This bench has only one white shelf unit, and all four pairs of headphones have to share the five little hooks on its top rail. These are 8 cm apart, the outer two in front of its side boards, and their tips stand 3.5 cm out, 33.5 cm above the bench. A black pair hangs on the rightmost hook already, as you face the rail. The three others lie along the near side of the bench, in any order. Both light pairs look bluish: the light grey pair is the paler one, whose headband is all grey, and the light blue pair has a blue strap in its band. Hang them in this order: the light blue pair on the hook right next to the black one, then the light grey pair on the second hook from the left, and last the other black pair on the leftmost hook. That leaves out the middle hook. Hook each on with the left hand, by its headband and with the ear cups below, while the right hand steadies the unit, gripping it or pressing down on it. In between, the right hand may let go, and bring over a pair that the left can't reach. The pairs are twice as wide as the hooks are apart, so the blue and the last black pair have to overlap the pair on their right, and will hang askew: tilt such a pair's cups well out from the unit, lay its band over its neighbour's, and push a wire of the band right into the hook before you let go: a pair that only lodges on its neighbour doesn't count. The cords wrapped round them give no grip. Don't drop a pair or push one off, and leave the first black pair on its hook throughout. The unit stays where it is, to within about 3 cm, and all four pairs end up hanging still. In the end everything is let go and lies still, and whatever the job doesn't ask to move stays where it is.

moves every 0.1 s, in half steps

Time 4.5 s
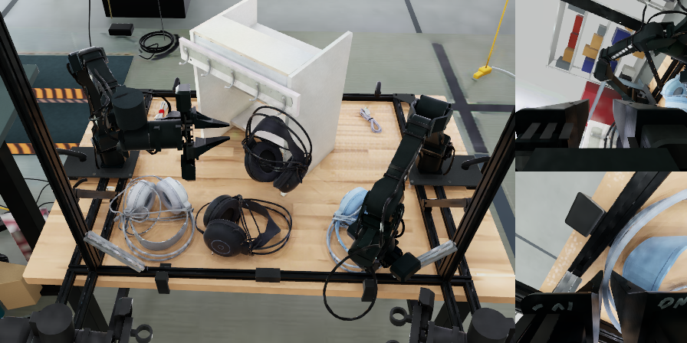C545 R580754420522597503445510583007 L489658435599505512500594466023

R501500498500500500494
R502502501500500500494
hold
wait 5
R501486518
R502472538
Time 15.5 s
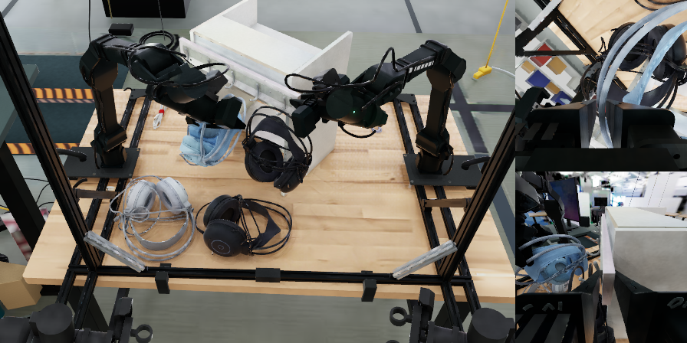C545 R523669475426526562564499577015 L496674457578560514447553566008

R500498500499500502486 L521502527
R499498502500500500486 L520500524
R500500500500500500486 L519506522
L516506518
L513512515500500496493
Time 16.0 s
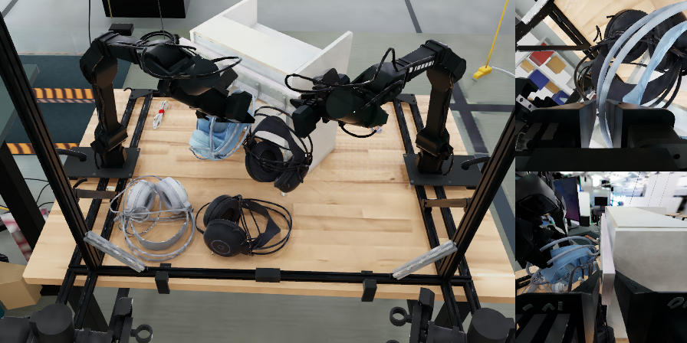C545 R523669475426527561563499577015 L501676463579560514448553567008

L512516512499500493493
L508514506501502489493
L504510502500504485493
L502502501501504483493
L500500500500504485493
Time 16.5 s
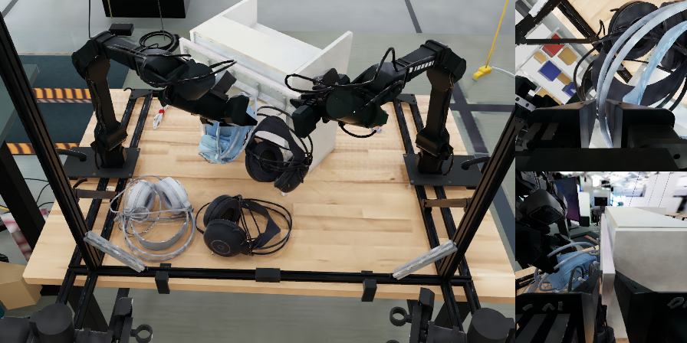C545 R523669475426526562563499577015 L502678464585551512455558568008

L499500497500504485493
L499500497499504484493
L500502500500504485493
L500502500500504485493
L500502500499502484493
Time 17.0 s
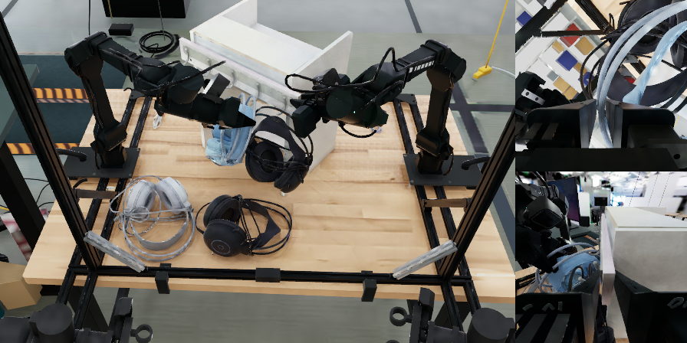C545 R523669475426526562563499577015 L501678464591539509466563570008

L502504501495500487493
L504498506491500487493
L502498510487498490493
L501496512486496492493
L502496510486496492493
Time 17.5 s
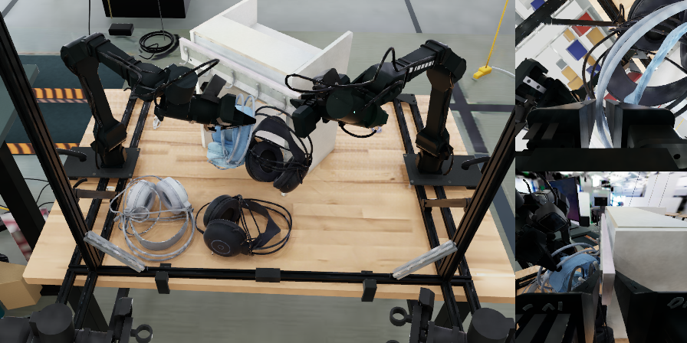C545 R523669475426526562563499577015 L502678466595531508471571564008

L504496511486498492493
L504498511486498492493
L503496512484498491493
L501498512484496491493
L501498507492498494493
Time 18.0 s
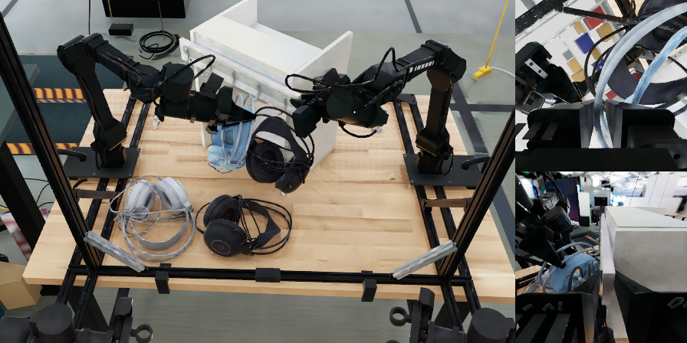C545 R523669475426526562563498577015 L502677468597525506476580555008

L503500503
L503502503
hold
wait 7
L502498496502500510493
L502496492504500520493
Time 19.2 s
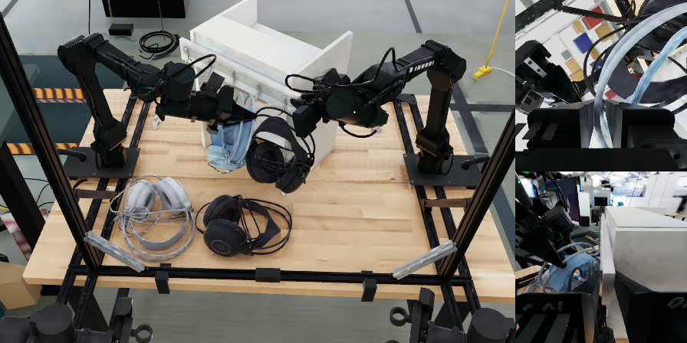C545 R523669475426526562564498577015 L502677468596528507473579555008

L502494490505500522493
L501494487505502522493
L500492487508502521493
L498494486511504520493
L497500488517506512493
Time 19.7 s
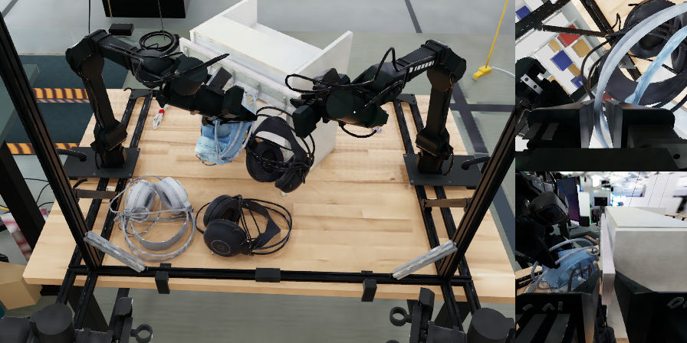C545 R523669475426526562564498577015 L502676465589545508460568561008

L497506488518510504493
L496506485521512498493
L494508484522510499493
L495506487523510497493
L495506487521510497493
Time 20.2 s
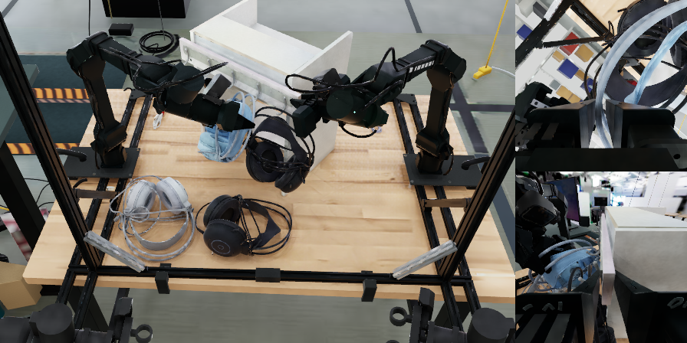C545 R523669475426526562564498577015 L501678461590543508467555577008

L495508487521510498493
L495506487521510498493
L496502494513506500493
hold
hold
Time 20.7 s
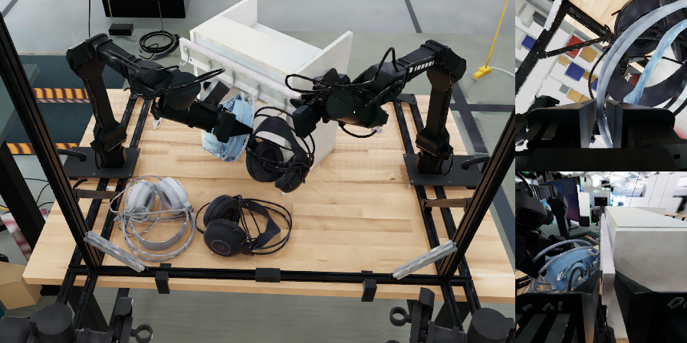C545 R523669475426526562564498577015 L500679459590542507472546584008

hold
hold
hold
hold
hold
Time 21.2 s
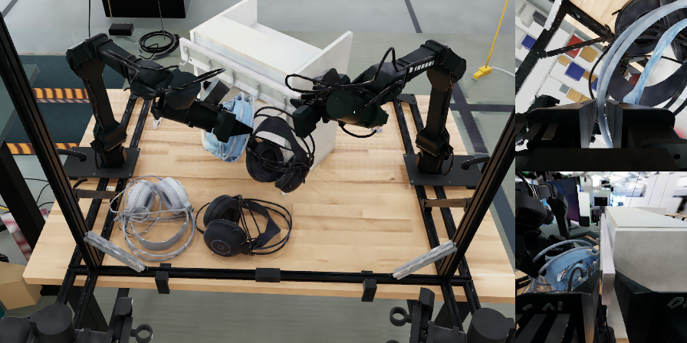C545 R523669475426526562564498577015 L500679459590542507472546584008

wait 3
L502506501502502496493
L504508502502504492493
L504510502502504490493
L504508502502502492493
L504506502498502490493
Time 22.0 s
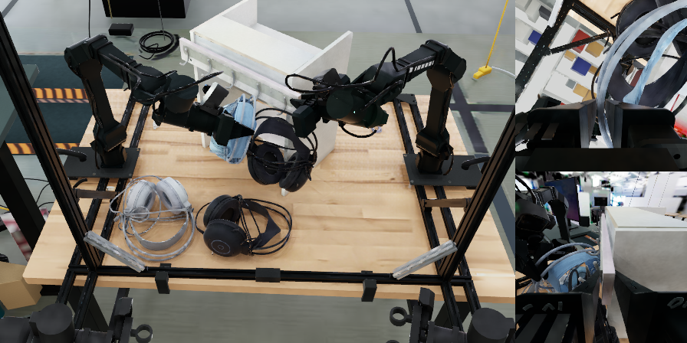C545 R523669475426526562564498577015 L501681459593536506477547585008

L504504506494500489493
L504498506490500489493
L504494506486498492493
L504492506485498493493
L504492506485498493493
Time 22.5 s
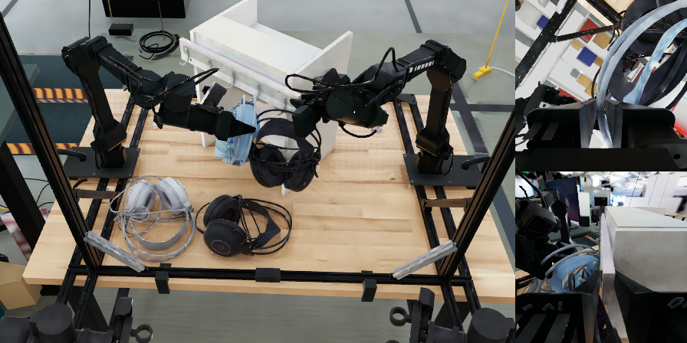C545 R523669475426526562564498577015 L502680461596529504480557580008

L503494508485498495493
L503496508486498496493
L501498507490498498493
L499498506490498498493
L501496507488498497493
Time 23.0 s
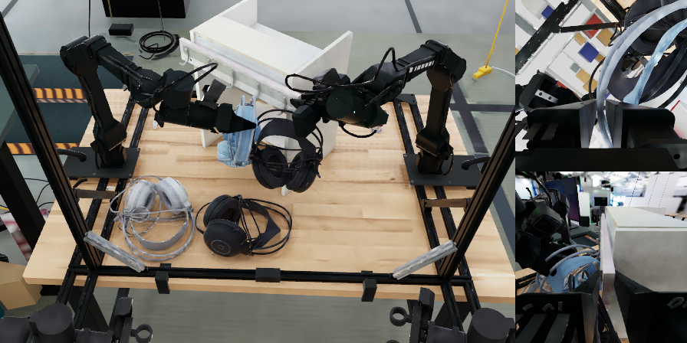C545 R523669475426526562564498577015 L502679463596526503480565573008

L500498504490500498493
L501496507490500498493
L501496507488498497493
L501498507490498498493
L501500507491498500493
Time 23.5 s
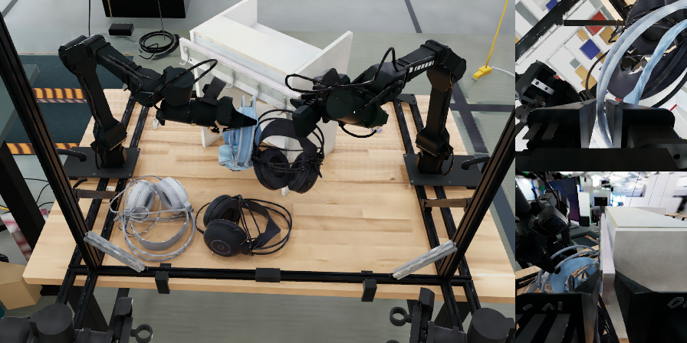C545 R523669475426526562564498577015 L503678464597525502480571567008

L502498510491498500493
L503498508489498499493
L501498507489498499493
L500500509489498499493
L502498510489498499493
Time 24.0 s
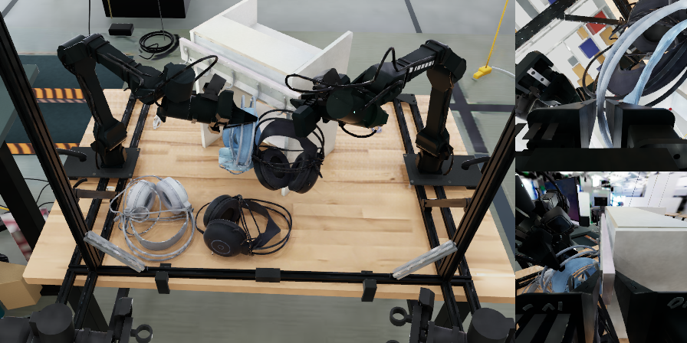C545 R523669475426526562564498577015 L503677467597525502479577560008

L501500507494498499493
hold
hold
hold
L500502500500500500514
L500502500500500500509
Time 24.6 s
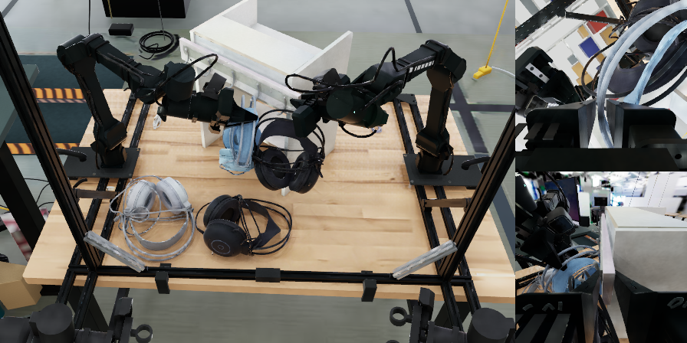C545 R523669475426526562564498577015 L503677467597524502479578559013

L498500499500500500506
hold
hold
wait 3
L492500498500500500506
L480498500500500500506
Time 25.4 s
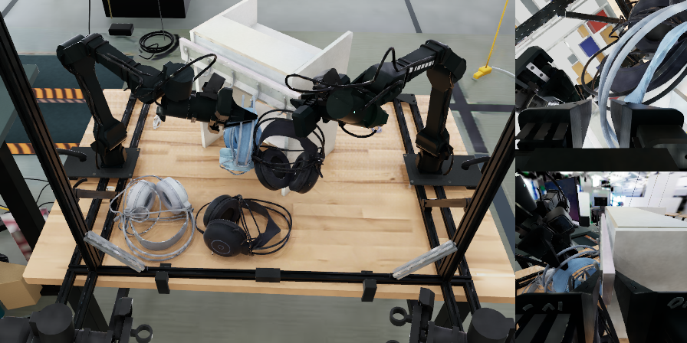C545 R523669475426526562564498577015 L502677467597524503479578559020

L472496498500500500508
L470492499
L461490500
L454490499
L453490496
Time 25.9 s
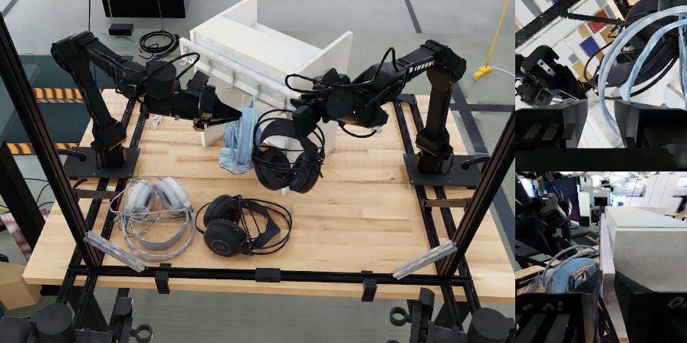C545 R523669475426526562564498577015 L493675467597524503479578559026

L455490497
L474494499
L491500500
hold
hold
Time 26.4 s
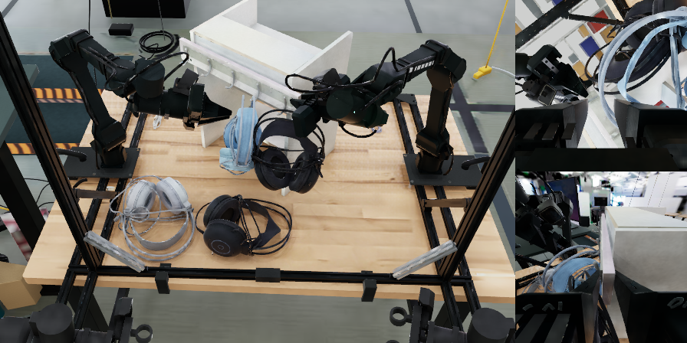C545 R523669475426526562564498577015 L488674467597524503479578559026

hold
L485516489501504512500
L472536479504510524500
L454560461508516539500
L447574453511518547500
L440584448515522553500
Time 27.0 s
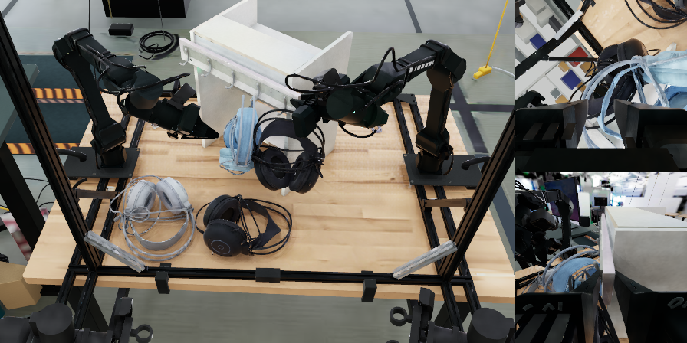C545 R523669475426526562564499577015 L478687459586551495465566567026

L442586449515522553500
L444586450519524555500
L445586448519524555500
L443586447520526553500
L442586449521526551500
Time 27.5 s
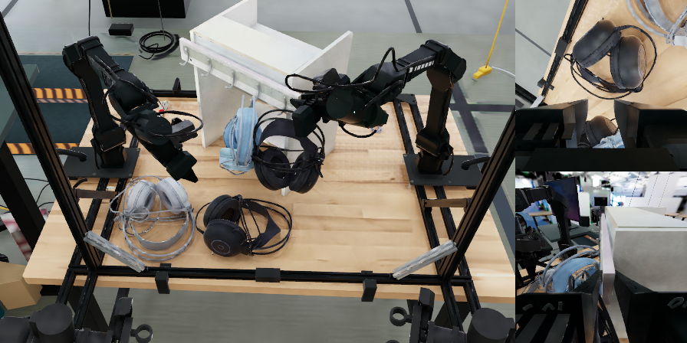C545 R523669475426526562564499577015 L464709446552585491457535583026

L440584448521530551500
L440582448520534549500
L440582448516536547500
L440582448516538547500
L440580448514540546500
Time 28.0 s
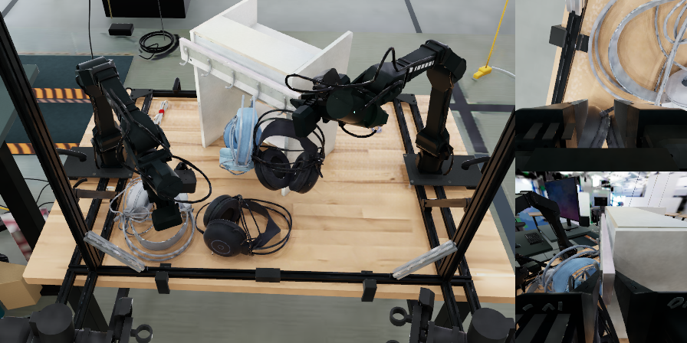C545 R523669475426526562564499577015 L449730433510599496476506597026

L442578449511540543500
L453564459506532534500
L464552468503526528500
L482526483501514516500
L493508492500504504500
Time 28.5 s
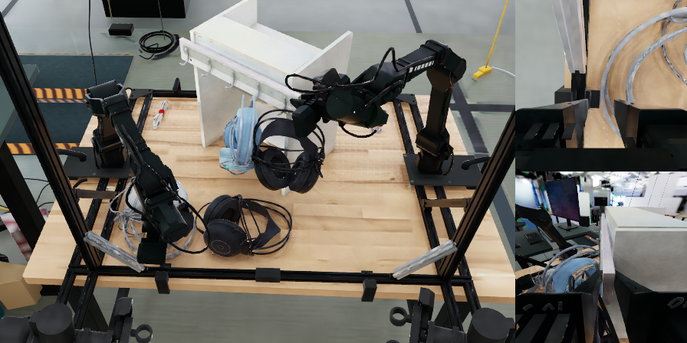C545 R523669475426526562564499577015 L440742425486599501498499600026

hold
hold
hold
hold
L496520505502500501500
L493538506504500500500
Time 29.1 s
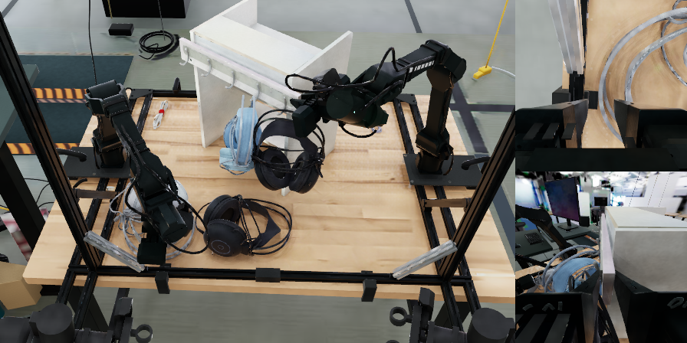C545 R523669475426526562564499577015 L440744426486599502498498600026

L492548503
L494552499
L494546499500500500494
L496538500500500500494
L496530500500500500491
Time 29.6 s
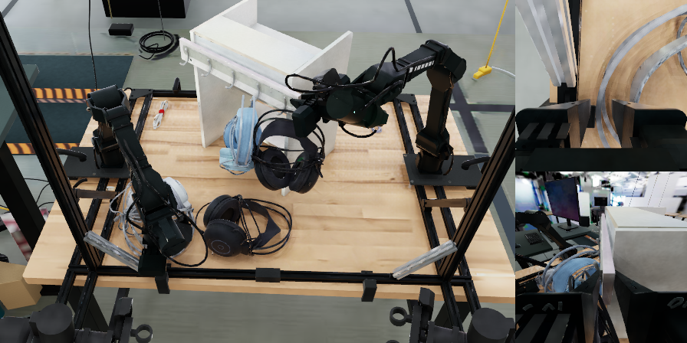C545 R523669475426526562564499577015 L438756426486599503498496600020

L496530500500500500494
L498518499500500500493
L501504498
hold
hold
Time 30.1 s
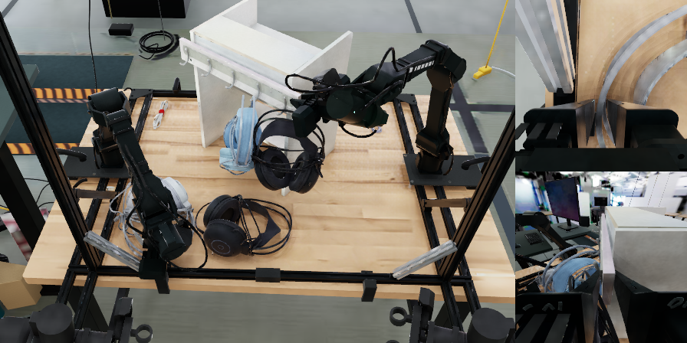C545 R523669475426526562564499577015 L438759426486599503497496600012

hold
hold
L500500500500500500488
L500500500500500500488
L500500500498500499493
L500502500500500500493
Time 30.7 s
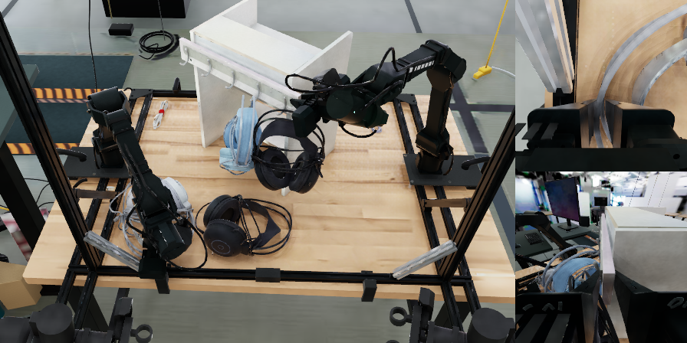C545 R523669475426526562564499577015 L438758426486599503497496600008

L499502502500500500493
L500502500
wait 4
L500482509
L500466520
L506446525502498492494
L512440526503498484495
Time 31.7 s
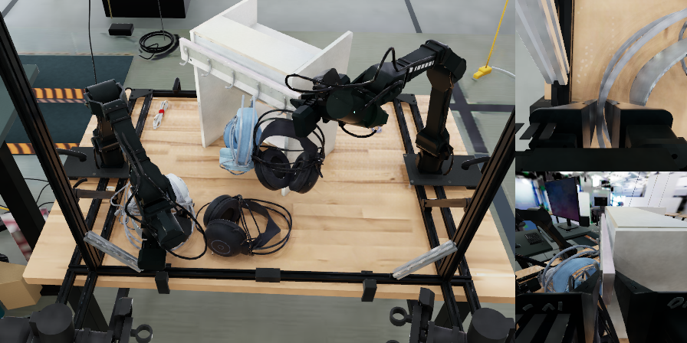C545 R523669475426526562564499577015 L439751429490599503497497600006

L526422525506494468495
L537406526505490456496
L542398528503484451496
L540400532501480450496
L542402537495472449496
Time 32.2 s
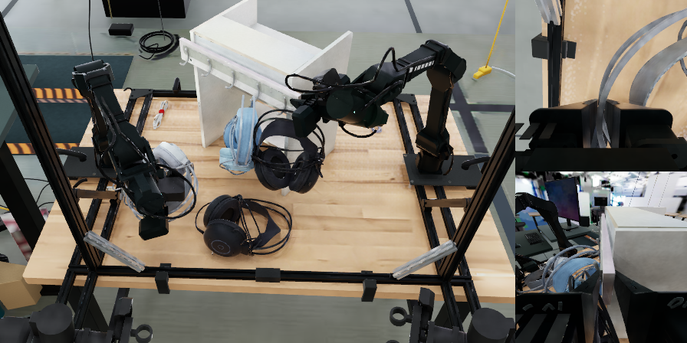C545 R523669475426526562564499577015 L448728436527596506483498598006

L545404541490468449496
L544418544484462453496
L540430547480458458496
L537444550475454464496
L534450551471454467496
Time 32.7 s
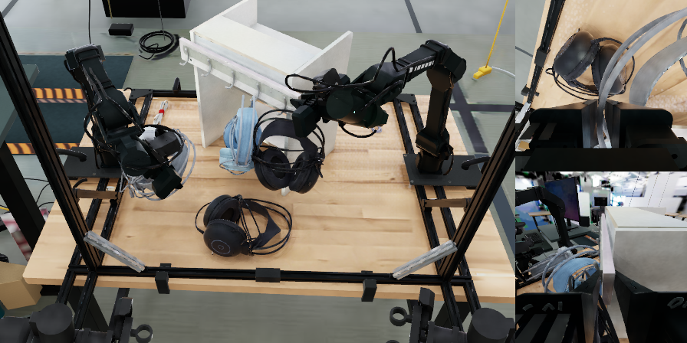C545 R523669475426526562564499577015 L458710447558581508453525584006

L529456557468454470496
L527456561466456469496
L523448570465458466496
L517440578463460465496
L513432583467466463496
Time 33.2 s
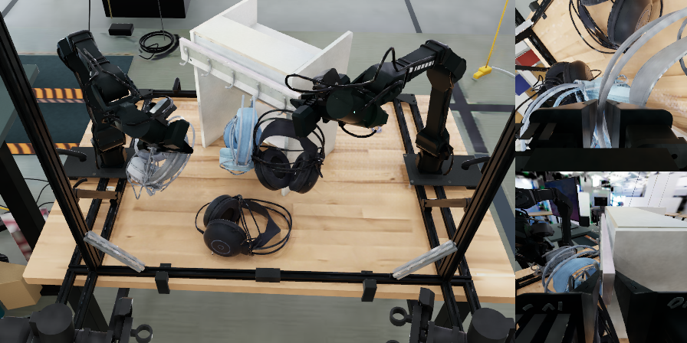C545 R523669475426526562564499577015 L464697464575565510440562550006

L510428584470468460496
L507426585475470458496
L507426585478472457496
L510424584481470454496
L513426581486466454496
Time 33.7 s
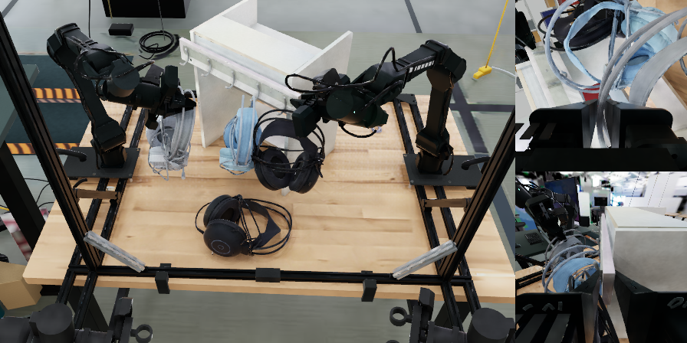C545 R523669475426526562564499577015 L467678485591536522460589521006

L516440565490468460496
L521454551494470466496
L512476527498484481496
L502492510501494494496
hold
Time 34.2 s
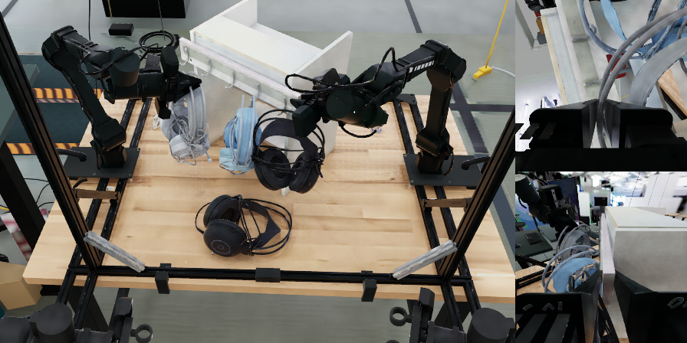C545 R523669475426526562564499577015 L470670494591519536474596513006

hold
hold
hold
L507498514495498502496
L515498529491496505496
L519498531491496505496
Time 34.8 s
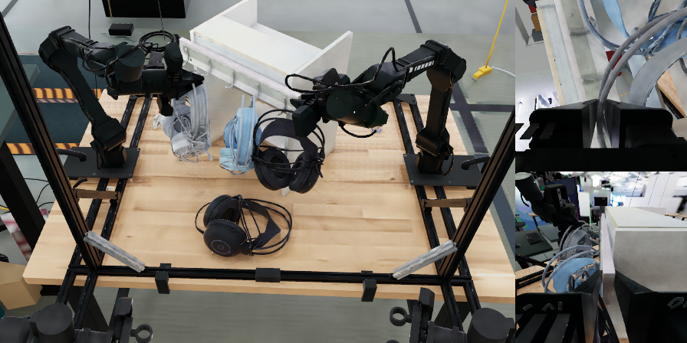C545 R523669475426526562564499577015 L472670497590523537472596509006

L519500526
L517504521
L518510519
L510514516502502496496
L507516510503508493496
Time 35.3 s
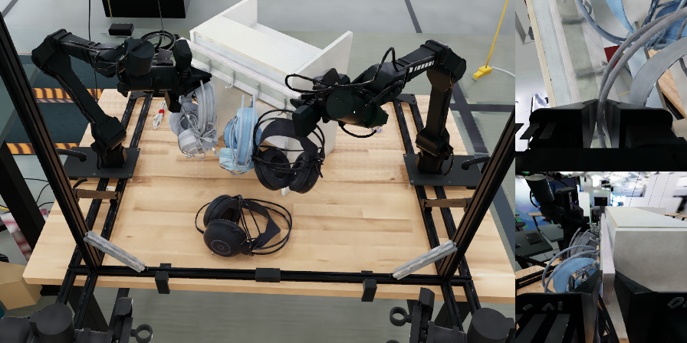C545 R523669475426526562564499577015 L475673502590522536473596509006

L500512504505510489496
L497508501504510486496
L496504498504510486496
L496502498504510486496
L496500500504510486496
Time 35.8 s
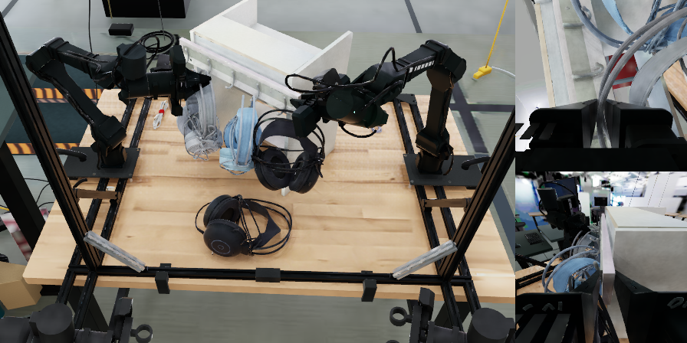C545 R523669475426526562564499577015 L475674503595511529484598515006

L496502500504510486496
L496502500504512486496
L496502498504512486496
L498500499502508492496
hold
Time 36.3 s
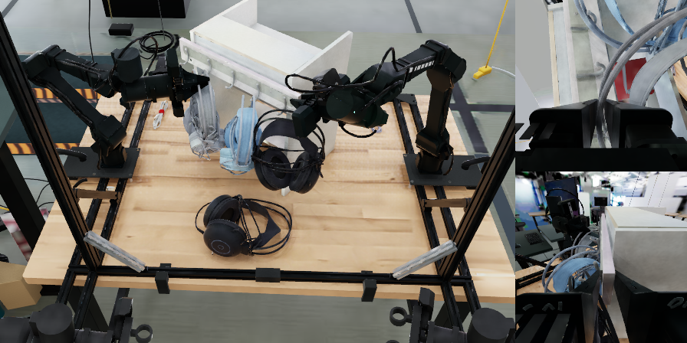C545 R523669475426526562564499577015 L474675503598501522495598518006

hold
hold
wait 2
L500498500500500500514
L500498500500500500512
L500500500500500500509
